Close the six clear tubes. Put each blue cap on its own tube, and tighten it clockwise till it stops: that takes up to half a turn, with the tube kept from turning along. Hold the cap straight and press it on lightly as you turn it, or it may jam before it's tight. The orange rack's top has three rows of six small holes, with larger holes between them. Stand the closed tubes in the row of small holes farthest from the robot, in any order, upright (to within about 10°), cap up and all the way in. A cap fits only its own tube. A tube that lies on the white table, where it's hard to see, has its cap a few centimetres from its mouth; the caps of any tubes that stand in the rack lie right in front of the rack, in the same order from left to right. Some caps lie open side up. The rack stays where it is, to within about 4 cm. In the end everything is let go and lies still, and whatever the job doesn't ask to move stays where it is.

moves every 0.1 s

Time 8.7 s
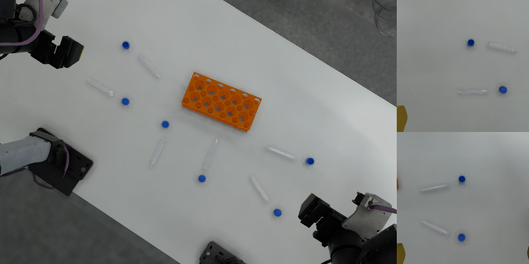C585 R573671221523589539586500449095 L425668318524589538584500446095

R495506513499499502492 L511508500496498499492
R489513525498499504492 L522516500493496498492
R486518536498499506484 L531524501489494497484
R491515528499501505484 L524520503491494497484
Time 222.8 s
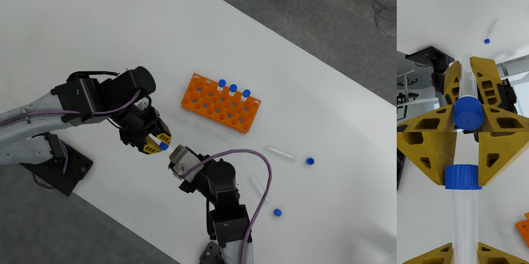C585 R488704254434552555562496578013 L481690258557564449577479560020

R506519493492503497490 L493504504499498505490
R505518494493502497490 L493504503499498505490
R505517494494502497490 L494503503500498505490
R504516495494502497490 L495503503500498504490
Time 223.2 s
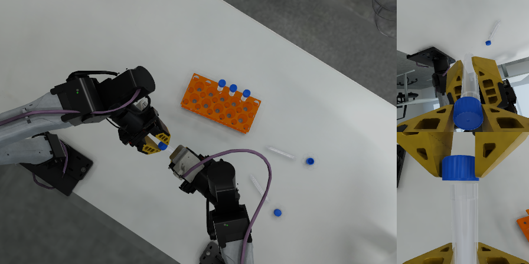C585 R488705253435553554563497578013 L480690258557565449577481561020

R504515495495502498490 L496502503500498503490
R504514495495502498490 L496501504500498503490
R504514495495501498490 L497501504500498503490
R503514495495501498490 L497501504
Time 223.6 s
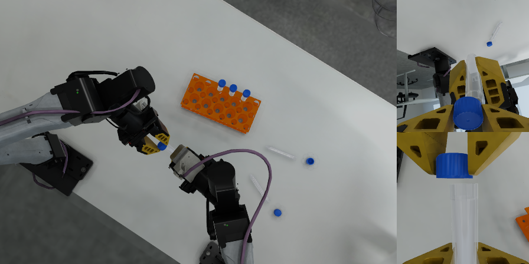C585 R489705254436554555564497577013 L479690258556565449577482561020

R503514495495501498490 L498501504
R502514495495501498490 L498501504
R503514495495501498490 L498501504
R503514495495501498490 L499500504
R503513495495501499490 L499500504
R503513495495501499490 L499500504
R502513494495500499490 L499500505
R502514494495500498490 L499500505
R502515493495500498490 L499500505
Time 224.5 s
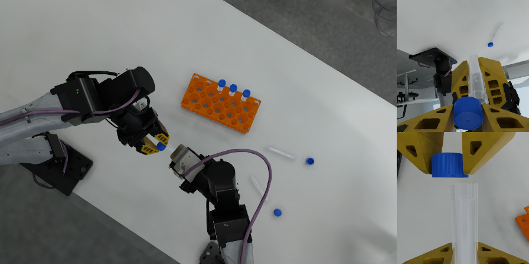C585 R489705254436554555564497577013 L479691258555566448577483561020

R502515493495500498490 L499500505
R502515494495500498490 L500500505
R503515494495500498490 L500499505
R503515494495500498490 L500499505
R502515493495500498490 L500500505
R502515493495500498490 L500499505
R502515493495500498490 L500499505
R503515494495500498490 L500499505
R503515494495500498490 L500499505
R502515494495500498490 L500499505
R502515493495500498490 L501499505
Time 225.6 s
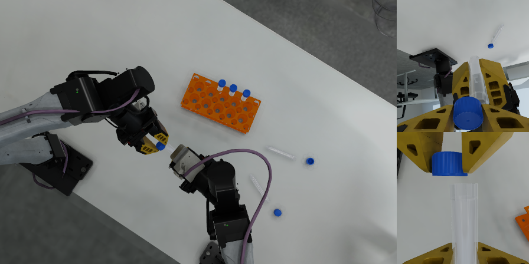C585 R489705254436554555564497577013 L479691258555566449577484562020

R502515494495500498490 L501499504
R502515494495500498490 L501499502
R502515494495500498490
R502515494495500498490
R503516493494501498490
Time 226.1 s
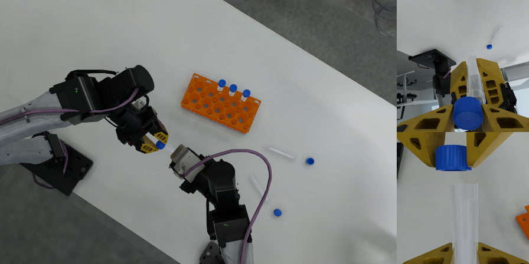C585 R489706253436555555564498577013 L479691258555566449577484562020

R503516493494501498490
R502512495495500499490
R502509496496500499490
R501508497497500499490
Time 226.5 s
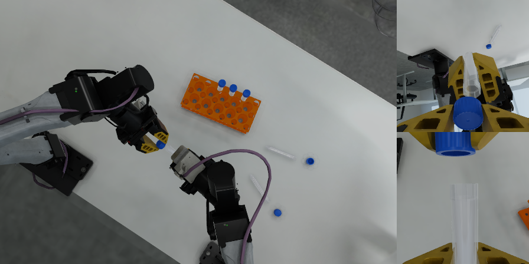C585 R489708252437556554564499577013 L479690259555566450577483562020

R501507497497500499490
R501507497497500499490
R501507497497500499490
R501507497497500499490
R501507497497500499490
R501507497
R500506498
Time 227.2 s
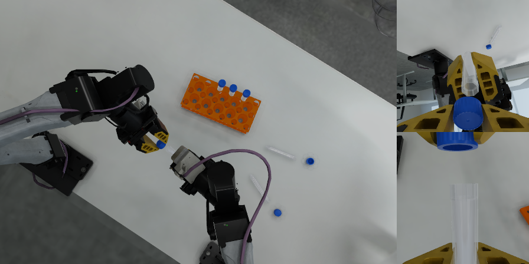C585 R490708252437557553564500577013 L479690259555566450577483562020

R500504499
R500503500
R500502500
R500502500
R500502500
R500502500
R500502500
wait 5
L501503500
L503505499499500499490
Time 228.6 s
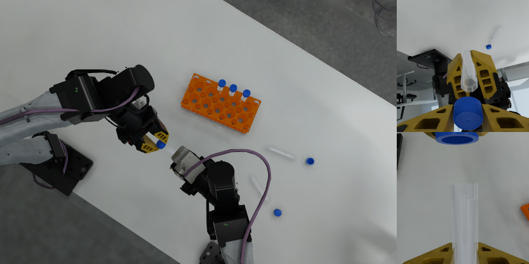C585 R490709252438558552565500576013 L479690259555566450576484562020

L504507498
L505510497497500499490
L505512496497500499490
L505513495496500499490
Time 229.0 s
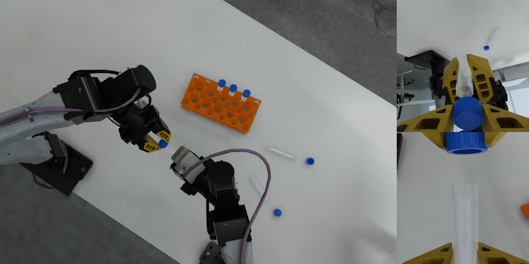C585 R490709252438558552564500576013 L480692259556566450575484564020

L503509494497501498490
L502505494497501498490
L501502494497502498490
L501501494497502499490
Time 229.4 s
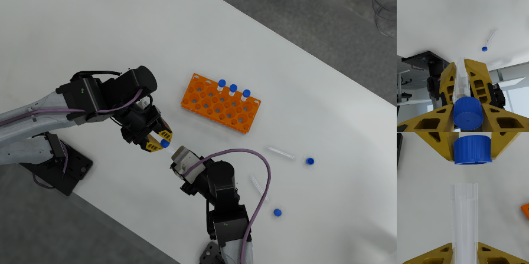C585 R490709252438558552564500576013 L481694259557565450575484565020

L500502494497502499490
L500502493498502499490
L500502493498502499490
L499502494498502499490
L499502495498502499490
L499502494498502499490
L499502494498502499490
L499502494498502499490
L499502494498502499490
L499502493498502499490
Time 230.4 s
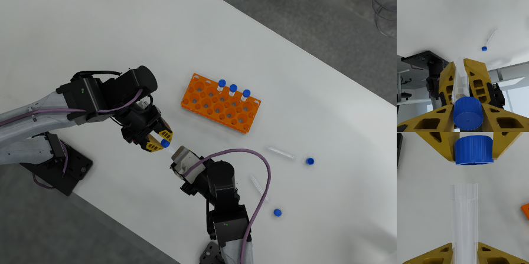C585 R490709252438558552564500576013 L481694260558565450574484565020

L499502493497503499490
L499502494498502499490
L499501494498502499490
L499502495
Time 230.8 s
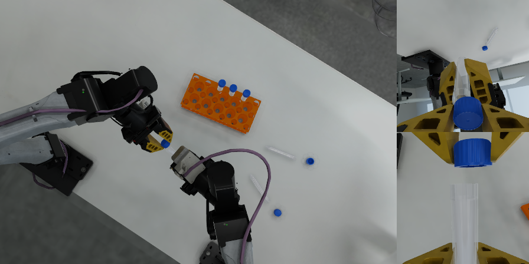C585 R490709252438558552564500576013 L481694259558564450575484565020

L499501495
L499501495
L499502495
L499501495
L499501495
L499501495
L499501495
L499502495
L499501495
L499501496
L499500497
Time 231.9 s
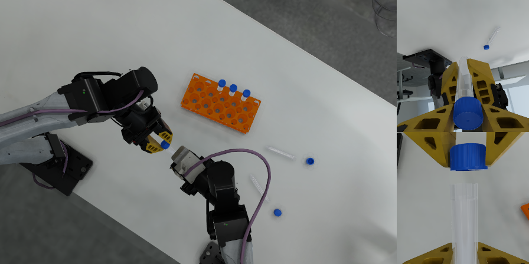C585 R490709252438558552564500576013 L481694259557564449575484564020

L499500498
L499500498
L500499498
L499499498
L499499498
L499499498
L499499498
L500499498
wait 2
L501501497501501499490
L502503496501502499490
L504504495502502499490
L505505495503502498490
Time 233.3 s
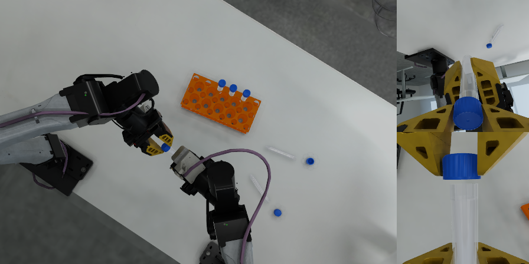C585 R490710251438558552564500576013 L481695257557563447576484563020

L506506496503502498490
L506508496503502498490
R499494503502500502490 L507507496504502498490
R498491505504500503490 L509507494504503497490
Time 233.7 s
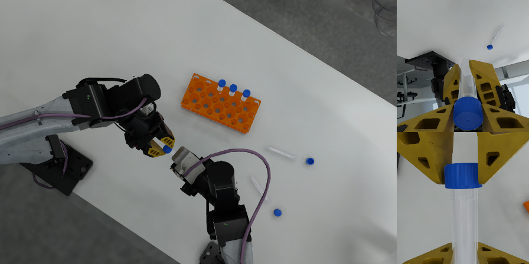C585 R490710251438559551564501576013 L482697256557564448577482561020

R497492505504500503490 L508504495511512490490
R497492504504500502490 L506503496519521483490
R497490505504500502490 L506501497526530476490
R498490506504500502490 L506500497530534472490
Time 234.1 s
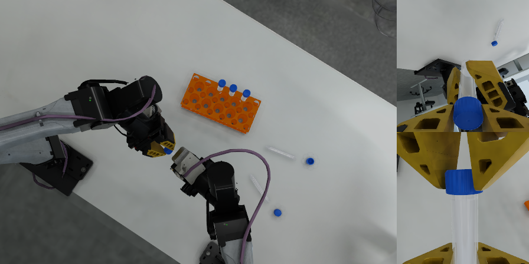C585 R490711250438559551564502577013 L482698256556565449582463543020

R498490506504500502490 L506500497531536470490
R498490506504500502490 L506500497532537469490
R498490506504500502490 L506500498533538469490
R498490506504500502490 L506500497533539469490
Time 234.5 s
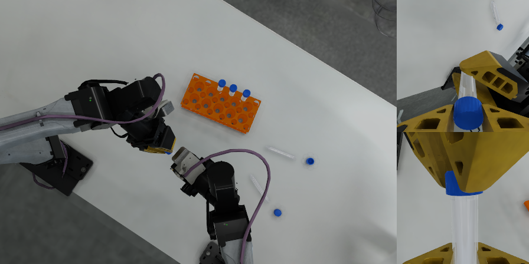C585 R490711251438559551564502576013 L483698256555566449577436502020

R498490506504500502490 L506500497534539468490
R498490505504500502490 L506499497534539468490
R498489505504500502490 L506499497534539468490
R497490505504500502490 L506499497534539468490
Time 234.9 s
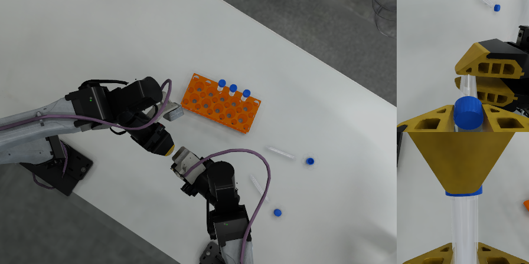C585 R490711251438559551565501576013 L483698256555566449551425457020

R498490505504500502490 L506498497534539468490
R498491504503500502490 L505499497533539468490
R499492504503500502490 L505499497533539469490
R498492503502500502490 L505499497533539469490
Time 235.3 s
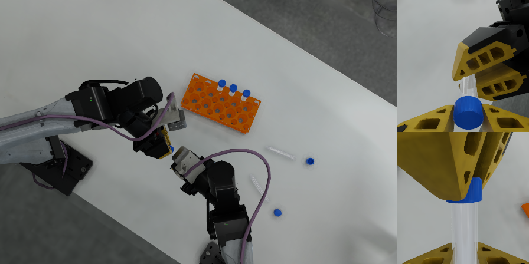C585 R490710251438558552565501576013 L483698257555567450511435425020

R498493502 L505499496533539469490
R498493502 L504499496533539469490
R498493503 L505498496520524481490
R498493503 L505497496507509492490
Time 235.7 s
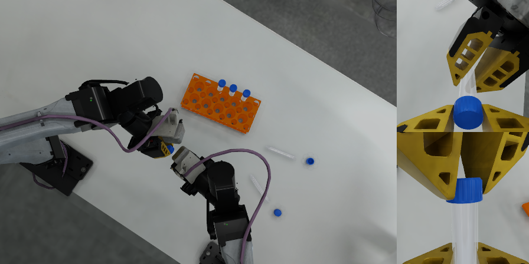C585 R490710251438558552565501576013 L484698257556567451476456413020

R498493503 L505497496505507494490
R499493503 L505497496508511491490
R499493503 L505497496512515488490
R498493503 L505497496514518486490
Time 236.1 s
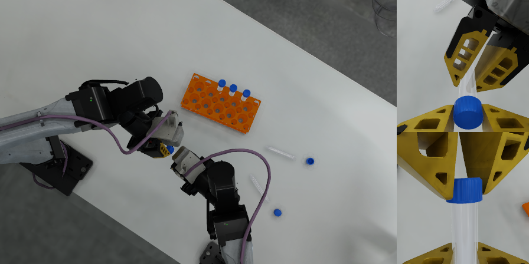C585 R490710251438558552565501576013 L484698257556567451470461413020

R498493503 L505497496518522483490
R498493503503500502490 L505497496521525480490
R499494502502500501490 L503495497520524481490
R500496501501500500490 L502492499518522482490
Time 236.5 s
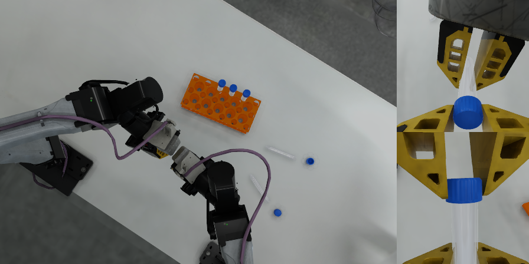C585 R490710251438558552565501576013 L484698257556567452448483416020

R500497501 L501491499514518486490
R500497501 L502492499522527478490
R500497501 L502492498531537470490
R501498500 L502493498539546463490
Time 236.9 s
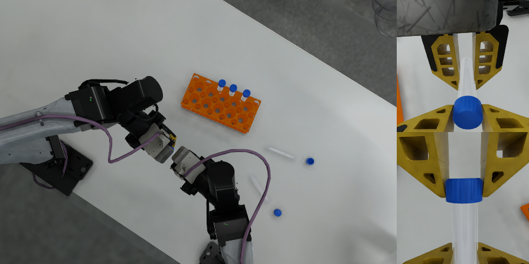C585 R490710252438558553564499576013 L484697257556567452430508429020

L502493497545553458490
R499499498 L501494496549558455490
R498499497497499501490 L501494496552561453490
R498499497497499501490 L499493496538545465490
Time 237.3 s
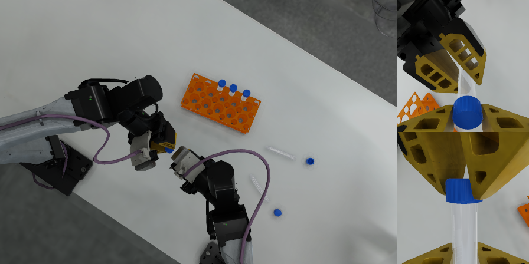C585 R490710252439558554565497576013 L484697257558566453419552473020

R499499497497499501490 L498492498523528478490
R498499497497499502490 L497492497513518487490
R498499496497499502490 L497493497509513491490
R498500495496499502490 L497493496507511493490
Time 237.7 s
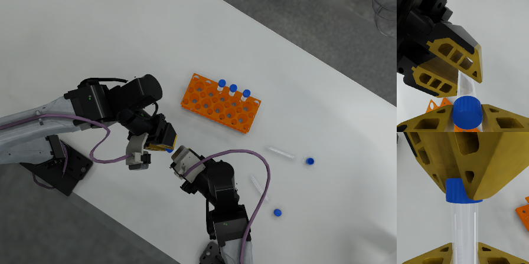C585 R490709253439557555565496576013 L484696258558566453422561489020

R498500495496499502490 L497494496506510494490
R498500495496499502490 L497494496505509494490
R498501495496499502490 L497494496505509494490
R498501495496499502490 L497494495504509495490
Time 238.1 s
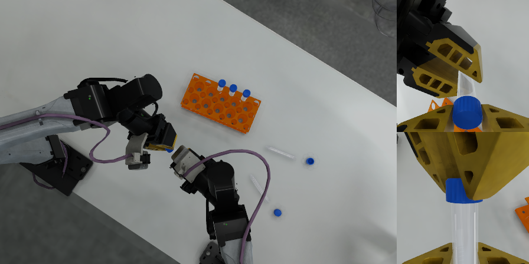C585 R490709253439557555565496576013 L484696258558566453422562491020

R498501494495499502490 L497494495504509495490
R498501494495499502490 L497494495504509495490
R498501494495499502490 L497494495504508495490
R498501494495499502490 L497494495504508495490
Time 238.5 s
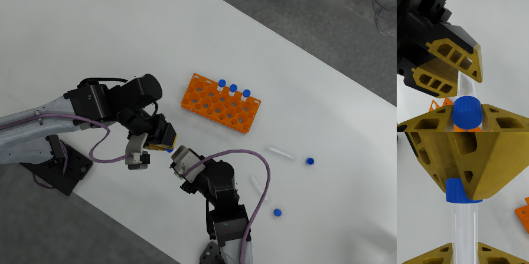C585 R490709253439557555565496576013 L484696258558566453422562491020

R498501494495499502490 L497495495504508495490
R498501494495499502490 L497494495504508495490
R498501494496499502490 L497495495504508495490
R498501495496499502490 L497495496504508495490
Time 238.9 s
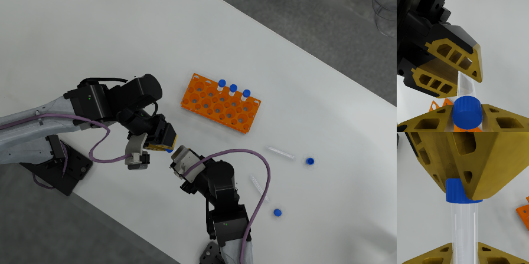C585 R490709253439557554565497576013 L484696257558566453422562491020

R499502496497499501490 L498495496504508495490
R499502496497499501490 L498495496504508495490
R499502496 L498495496504508495490
R499502496 L498495495499512495508
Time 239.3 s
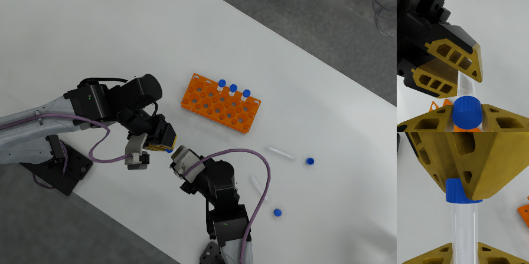C585 R490709252438558554565498576013 L484696257558566452422562492020

R499502497 L498495494494517495500
R499502497 L498495494495516495500
R499501498 L498494493496513495508
L497493493498509494500
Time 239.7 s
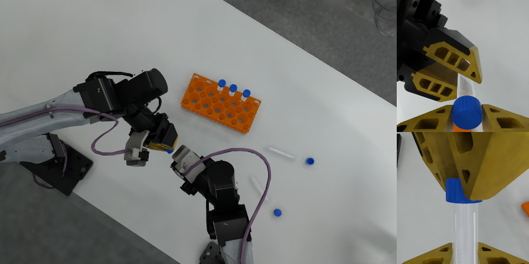C585 R490710251438558552565502576013 L484697257554563444422563496020

R499499499502498499490 L497492495499507495500
L498493495499505496500
L499493496499505497500
L499494496499504497500
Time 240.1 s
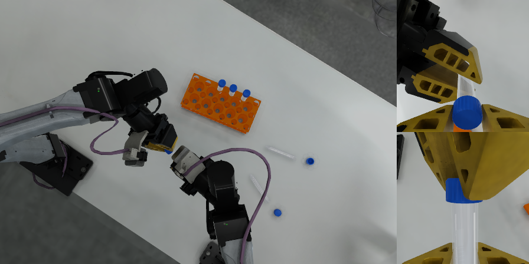C585 R489709251437558551565503576013 L484696257554562443423564498020

L499493497499504497500
L499493497499504497500
L499493497499503497500
L499494497499503497500
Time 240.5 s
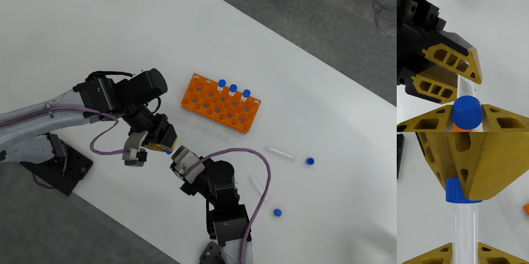C585 R489709251437558551564502577013 L484696257553562443423564498020

L499494497498503497500
L499494498498503497500
L499494497499503497500
L500494497498503497500
